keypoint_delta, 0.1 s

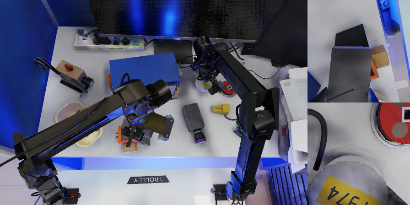R 236 814 417, 21 97 12, 50 0 -86, 78. L -31 692 193, -1 100 0, -33 0 -94, 43. Camera 856, 2 93 37, 100 -3 0

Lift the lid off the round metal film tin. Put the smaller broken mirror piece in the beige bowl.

R497507502524500466482500537 L464499505514501542490501458
